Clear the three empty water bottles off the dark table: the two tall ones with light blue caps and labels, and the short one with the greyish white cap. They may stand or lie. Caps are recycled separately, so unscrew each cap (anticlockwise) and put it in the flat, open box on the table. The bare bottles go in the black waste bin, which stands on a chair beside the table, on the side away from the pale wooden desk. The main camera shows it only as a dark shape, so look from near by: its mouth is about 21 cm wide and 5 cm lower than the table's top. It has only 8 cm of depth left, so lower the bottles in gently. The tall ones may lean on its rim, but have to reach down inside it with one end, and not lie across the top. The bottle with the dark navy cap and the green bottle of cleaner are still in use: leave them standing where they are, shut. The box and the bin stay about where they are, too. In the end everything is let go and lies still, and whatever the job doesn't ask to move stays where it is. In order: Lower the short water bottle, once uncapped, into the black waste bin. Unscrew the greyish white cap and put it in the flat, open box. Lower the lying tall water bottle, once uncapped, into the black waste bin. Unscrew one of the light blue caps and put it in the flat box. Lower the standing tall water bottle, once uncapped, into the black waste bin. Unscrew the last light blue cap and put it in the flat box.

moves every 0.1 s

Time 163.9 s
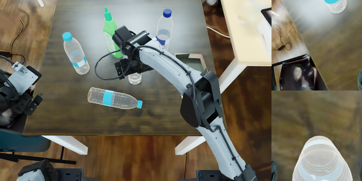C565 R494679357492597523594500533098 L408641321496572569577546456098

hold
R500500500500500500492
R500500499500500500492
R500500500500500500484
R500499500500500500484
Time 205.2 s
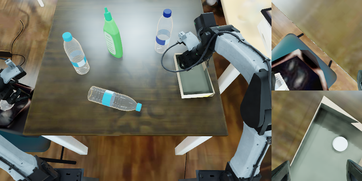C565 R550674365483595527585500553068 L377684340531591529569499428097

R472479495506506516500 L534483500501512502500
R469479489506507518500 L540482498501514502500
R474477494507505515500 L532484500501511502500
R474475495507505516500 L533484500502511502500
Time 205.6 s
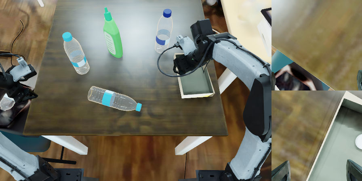C565 R543675360473593527587511547068 L388680340533591524560499420097

R473473495507506518500 L534485498502512502500
R469474490506506520500 L541485496501513502500
R474474494506504516500 L533486499502511501500
R473472495506504517500 L534486499502511501500
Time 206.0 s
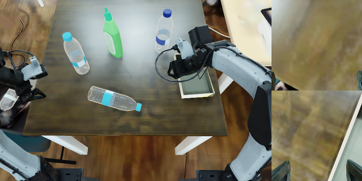C565 R536674355463589528588523541068 L400677339534592519549500413097

R473472494506505518500 L535488497502512501500
R471472488505505520500 L541487495502514502500
R475472493505504516500 L534488497503511501500
R475470494505504517500 L533488497503511501500
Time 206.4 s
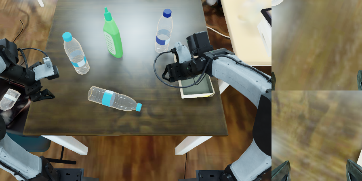C565 R530673350454584529586536536068 L411675338534593515538501407097

R476471493505504518500 L534489496502511500500
R475472486504504520500 L541488495502514501500
R478472491505502517500 L534489497502511500500
R478470493505502517500 L533489495503511500500
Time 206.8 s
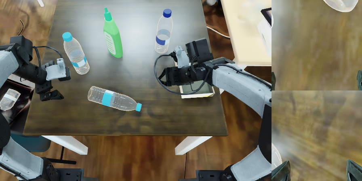C565 R525671344445578529583548530068 L423673336535593511525502403097

R478469492504503518500 L534490494503511500500
R477470486503503520500 L541489493503514500500
R481471490504502517500 L534490496503512500500
R481469491504501518500 L533490496502511499500
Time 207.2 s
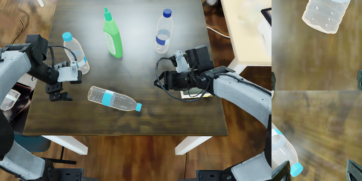C565 R521670338436571528577559524068 L434671334535593507511503401097

R481468490503501519500 L534489496502512499500
R480468484502501520500 L541487495503514499500
R483469489504500517500 L534487498503512499500
R484467489504500518500 L533486500504511499500
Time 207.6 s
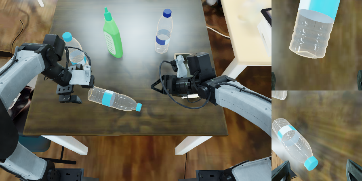C565 R517668333428564527569570519068 L445671331535594501497502400097

R485466489503501519500 L535486501505512499500
R484466483502500520500 L542487500504514499500
R486467488504499517500 L535489500503511498500
R486464485503499519500 L533496500502510498500
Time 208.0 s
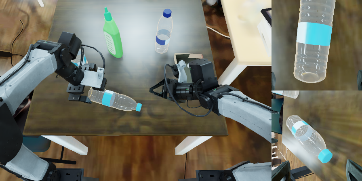C565 R514665327420555526559580513068 L457668329535594499483505402097

R487463482502499520500 L533503499501509499500
R488464479501498520500 L534506500501509499500
R489463479502497520500 L531508502502507498500
R490465482502497518500 L521508507503503498500
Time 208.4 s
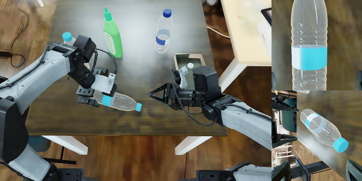C565 R512661320413544524547588507068 L465670326534594494473504404097

R492468482502496516500 L515509508503501498500
R492469485503496514500 L513510507
R494472491505497511500 L511510504
R494475492505497510500 L508508503
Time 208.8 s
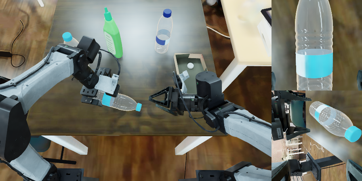C565 R511659315409537521538592503068 L467672327534594496472506404097

R495477492506497509500 L506505504
R496478491505497508500 L505504504
R496478491506496508500 L505504503
R496477491506496508500 L505504503
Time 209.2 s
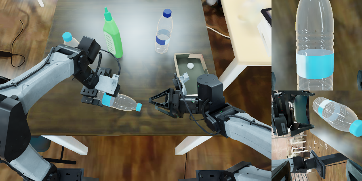C565 R511658312408534519534594501068 L468672327534594496472506404097

R497479492506497507500 L505504503
R497480494507497506500 L505504503
R497480497508498505500 L505504502
R497481499508498505500 L505504502
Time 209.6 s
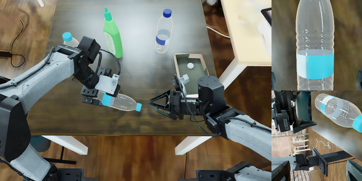C565 R510657311407532517532595500068 L468672328534594496472506404097

R498482499508498504500 L505503502
R498482499508498504500 L505503502
R498483500508498504500 L505504502
R498483500508498504500 L504504502
R498483500508498504500 L505503502
R498483500508498504500 L505503502
R498483500508498504500 L505503502
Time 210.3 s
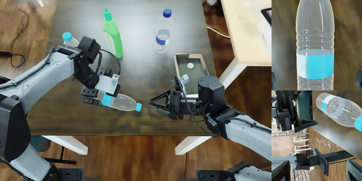C565 R510656310406531517531595501068 L468672328534594496472506404097

R498484500508499503500 L505503502
R499489500506499502500 L505504502
R499494500503500501500 L504503502
L503502502
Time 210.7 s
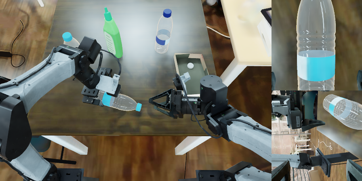C565 R510653310406527518529596506068 L468673328534594496472506404097

L503501501
L503501501
L503501501
L502501501
L502501501
L502500500
L502500500
L502500500
L502500500
L502500500
L502500500
L507510499499501498500
L512521498
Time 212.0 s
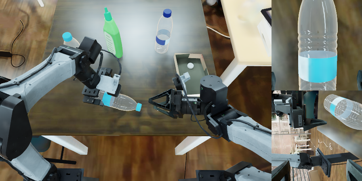C565 R510652310405527518529596507068 L469675328534594496472506404097

L515528497
L515527498
L514519502
L512514505502500498500
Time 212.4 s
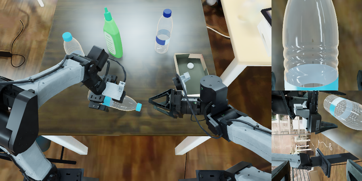C565 R510653310406527518529596506068 L472683326534594494471504404097

L510512505502500498500
L508511503
L506510501
L505506501
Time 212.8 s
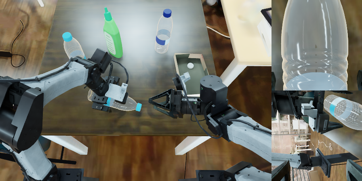C565 R510653310406527518529596506068 L474687327534594495471505404097

L505506501
L504506501
L504508500
L504507500
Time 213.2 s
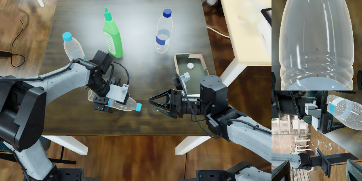C565 R510653310406527518529596506068 L475689327534594495471506404097

L503504500
L502502500
L501501500
hold
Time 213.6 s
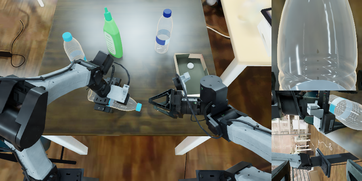C565 R510653310406527518529596506068 L475690327535594496471506404097

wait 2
L501500500500500499492
L501500499500500499492
L501500499500500499484
L501499500500500499484
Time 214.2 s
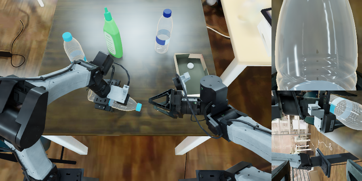C565 R510653310406527518529596506068 L475690327535594496471506404080

L501498500500500499484
L501498500500500499484
L502498501500500499484
L501498501500500499484
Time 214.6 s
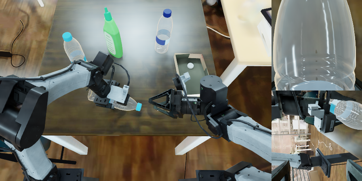C565 R510653310406527518529596506068 L475690327535594496471506404061

L501498500500500499484
L501498500500500499484
L501498500500500499492
L501498500500500499492
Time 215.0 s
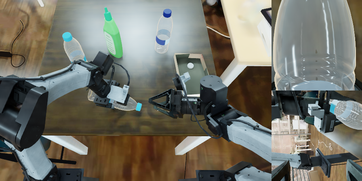C565 R510653310406527518529596506068 L475690327535594496471506404060

L501489500500500499492
L501480501
L499465501
L497451503501499497490
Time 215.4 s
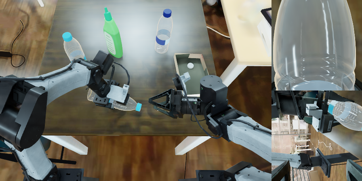C565 R510653310406527518529596506068 L475688326534594494471504404060

L497452503502499496490
R492502502502499500500 L484460500504497491490
R484504505504498499500 L470472497504495488490
R472508508507498498500 L461480493504494485490
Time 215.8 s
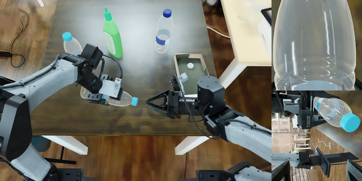C565 R507654309405528516529595509068 L469678326541591497478507403060

R467509512508499498500 L466483494507496485490
R470502514509500499500 L479484497508499486490
R474498516509502500500 L487485498509500488490
R478496516508503501500 L490486499509501490490
